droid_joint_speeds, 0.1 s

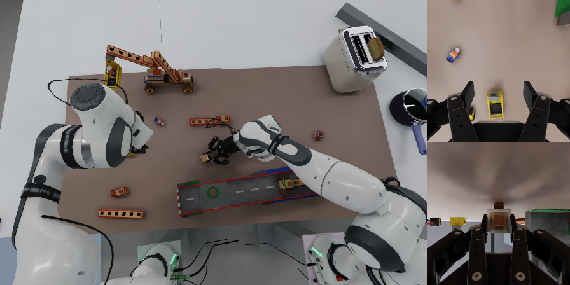R joints 24 36 13 -100 71 127 56, 466 156 32, -28 81 -51, -95 -32 0, 32. L joints -4 -8 -4 -115 -1 107 82, 517 379 226, 0 0 -100, -100 -7 0, 68. Camera 324 140 934, 23 -2 -97, -5 -100 1

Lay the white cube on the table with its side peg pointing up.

[-0.02, 0.00, 0.02, -0.01, -0.01, 0.00, 0.00, 1.00, 0.00, 0.00, 0.00, 0.00, 0.00, 0.00, 0.00, 0.22]
